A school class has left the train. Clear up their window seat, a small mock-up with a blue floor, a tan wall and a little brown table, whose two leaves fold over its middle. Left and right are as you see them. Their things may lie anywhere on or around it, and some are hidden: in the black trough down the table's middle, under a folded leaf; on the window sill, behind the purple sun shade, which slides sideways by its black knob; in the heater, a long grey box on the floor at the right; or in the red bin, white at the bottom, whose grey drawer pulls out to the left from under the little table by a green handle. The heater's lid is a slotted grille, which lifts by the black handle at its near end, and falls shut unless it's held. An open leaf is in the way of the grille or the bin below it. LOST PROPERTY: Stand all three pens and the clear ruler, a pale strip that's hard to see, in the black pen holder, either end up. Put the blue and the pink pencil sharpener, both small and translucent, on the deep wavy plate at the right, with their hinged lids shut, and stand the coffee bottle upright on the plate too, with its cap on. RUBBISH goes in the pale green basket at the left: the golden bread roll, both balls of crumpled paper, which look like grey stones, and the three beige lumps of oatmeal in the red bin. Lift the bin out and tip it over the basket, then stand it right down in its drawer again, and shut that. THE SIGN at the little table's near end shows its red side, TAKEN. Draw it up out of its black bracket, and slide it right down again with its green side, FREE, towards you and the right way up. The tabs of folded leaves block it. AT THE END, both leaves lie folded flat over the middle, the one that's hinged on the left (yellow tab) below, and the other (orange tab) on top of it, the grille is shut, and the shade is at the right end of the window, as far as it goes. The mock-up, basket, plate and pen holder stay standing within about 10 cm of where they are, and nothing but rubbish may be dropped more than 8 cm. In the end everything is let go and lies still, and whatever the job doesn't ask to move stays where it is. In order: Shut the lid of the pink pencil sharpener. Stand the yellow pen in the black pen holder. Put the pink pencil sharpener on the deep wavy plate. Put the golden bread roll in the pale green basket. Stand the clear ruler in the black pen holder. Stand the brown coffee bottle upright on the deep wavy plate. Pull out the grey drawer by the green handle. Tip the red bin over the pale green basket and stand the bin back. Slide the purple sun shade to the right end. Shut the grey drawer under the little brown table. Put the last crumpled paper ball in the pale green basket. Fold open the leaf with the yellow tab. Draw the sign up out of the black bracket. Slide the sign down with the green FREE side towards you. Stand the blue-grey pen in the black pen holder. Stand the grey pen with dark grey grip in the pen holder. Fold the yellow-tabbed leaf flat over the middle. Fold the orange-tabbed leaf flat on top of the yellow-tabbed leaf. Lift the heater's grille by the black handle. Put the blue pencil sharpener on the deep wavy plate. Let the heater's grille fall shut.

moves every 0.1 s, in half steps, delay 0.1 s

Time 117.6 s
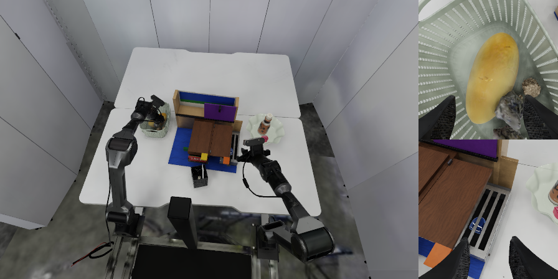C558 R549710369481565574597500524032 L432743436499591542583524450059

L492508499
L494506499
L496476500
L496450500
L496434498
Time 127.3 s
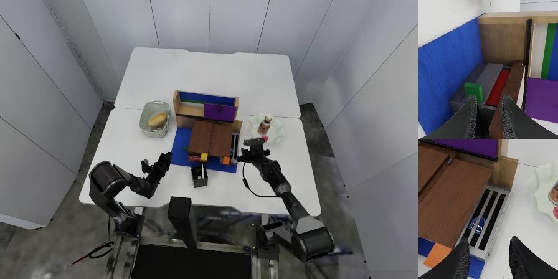C558 R549710369481565574597500524032 L459737374533534588513406532022

L478482458
L483490473
L489498487
L491502495
L496502496
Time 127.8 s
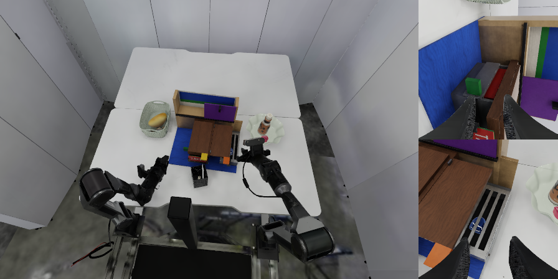C558 R549710369481565574597500524032 L457734368531533589511406532023

L496502496
L496502496
L496502498
hold
hold
hold
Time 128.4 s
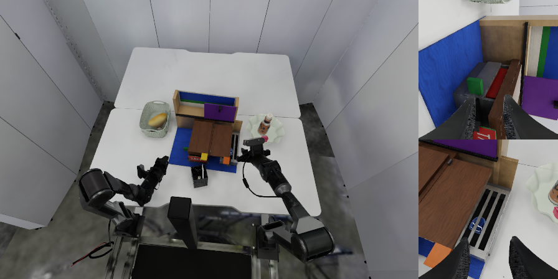C558 R549710369481565574597500524032 L456734367532534589512406532023

hold
L506494501507510513500
L514490503515520527500
L527484505527534548500
L537478506534546561500
L543474508541550568500
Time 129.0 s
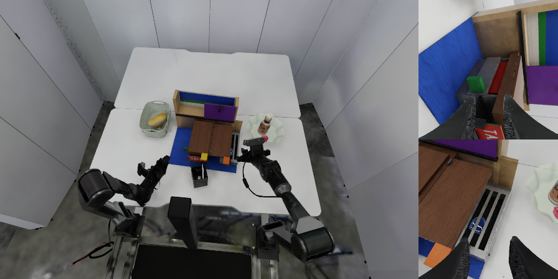C558 R549710369481565574597500524032 L458733368536533587531407522023

L547470509545552570500
L549468511549552568500
L551466511551554567500
L549468511553552565505
L549468511553552565505
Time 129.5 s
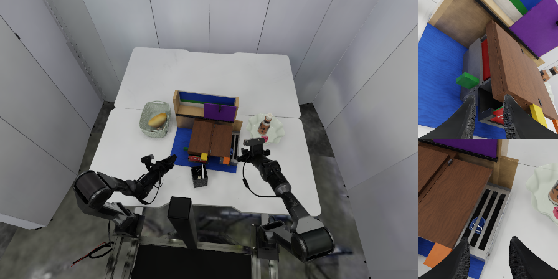C558 R549710369481565574597500524032 L466729369552530580571433479024

L547470511554552563500
L545470512556552563500
L543472510556552563500
L541472510558550563500
L539476510558550561505
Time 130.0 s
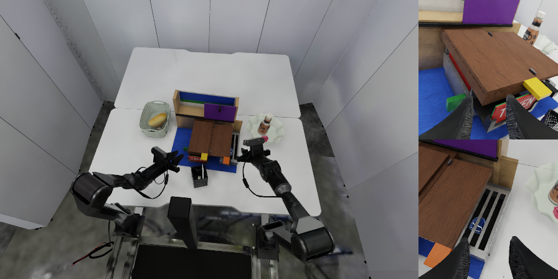C558 R549710369481565574597500524032 L474725370567529569574484435027

L537478510558552559505
L535480511558552557500
L535486509560554558500
L533494507560554556500
L531500505558554555500
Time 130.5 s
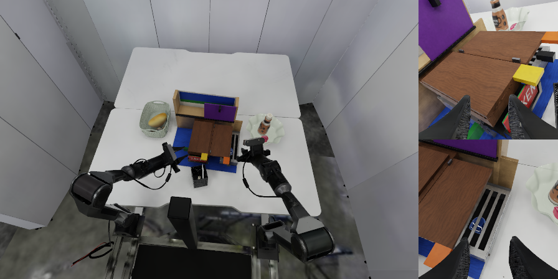C558 R549710369481565574597500524032 L481722371577534554541540418032

L530508501555554551500
L528512497555554549500
L526516495550552543500
L524518494546550538500
L522518494541544532500
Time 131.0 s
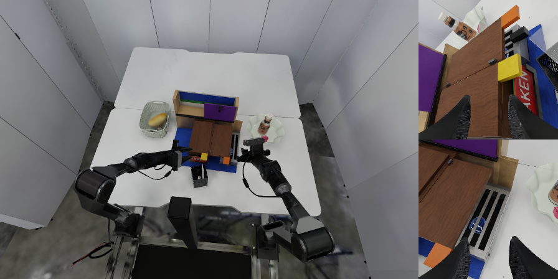C558 R549710369481565574597500524032 L487724370582543538490575435032

L522516494537540529500
L519514492532536523500
L519514492530534521500
L521516490528534519500
L521516488528532517500
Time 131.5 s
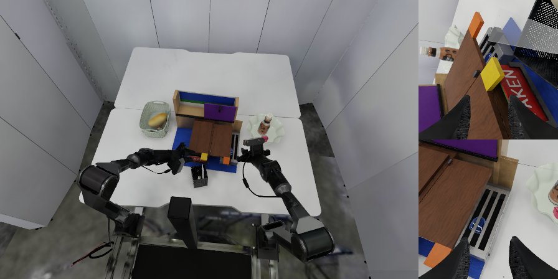C558 R549710369481565574597500524032 L489727367582550527461584462032

L521514490526530516500
L519512490523528514500
L516510494517520510500
L512508497513514507500
L516508502506508503500
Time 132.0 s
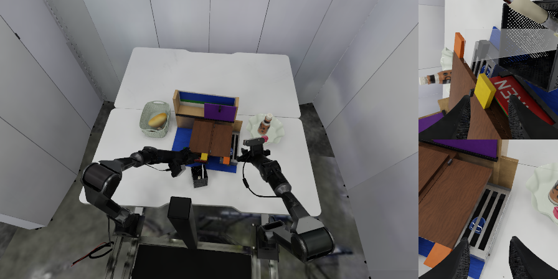C558 R549710369481565574597500524032 L492730365582554520448584484032

L523510508
L533518513
L542522516
L542520516500498498495
L540518516500496498495
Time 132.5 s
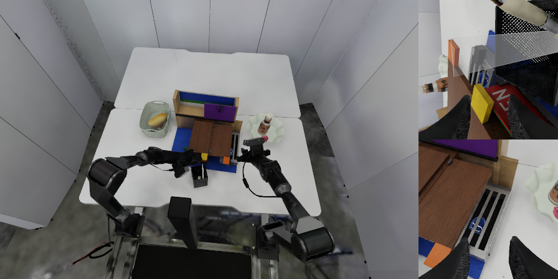C558 R549710369481565574597500524032 L496733365581555518446583489031

L531512513
L525508512
L517502510
L511500509
L509490509493490493500
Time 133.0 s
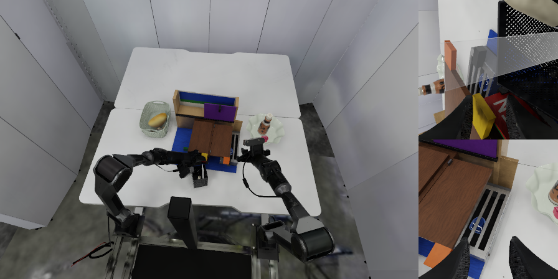C558 R549710369481565574597500524032 L500736366581555519446583488028

L511482509491482489500
L509472511484468479500
L505466512479458474500
L499464512475452468500
L497460514474452464500
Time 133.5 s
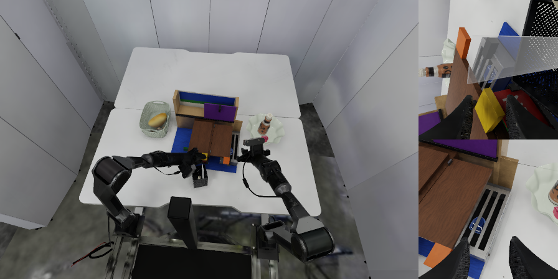C558 R549710369481565574597500524032 L501733367582550529457586473028

L494458517474452460500
L492456517476452458500
L490454517476452456500
L488452517475450452500
L488454517475454454500
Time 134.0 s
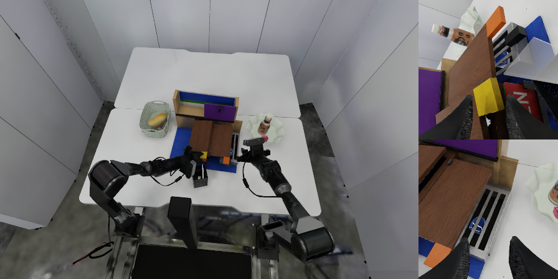C558 R549710369481565574597500524032 L498729369578540547489584448028

L488456517478458456500
L491460515485468465500
L495464515489476471500
L497468514496486478500
L501470512498490484500
